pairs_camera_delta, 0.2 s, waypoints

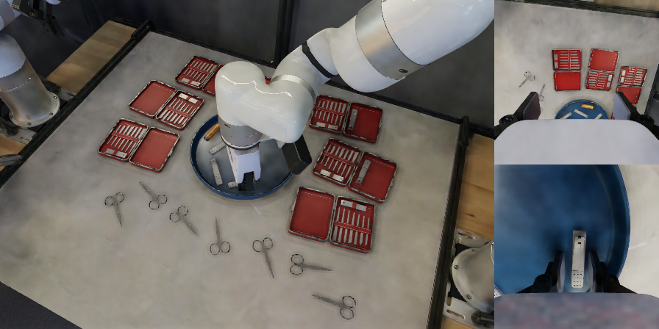R -8 32 790, 0 55 83, 25 81 -53, 26. L -291 -248 606, -5 46 89, 34 -83 44, 89. Camera 703, -1 -55 -83

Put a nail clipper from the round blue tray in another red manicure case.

R: position x=+0 y=+2 z=+1 grip=-26
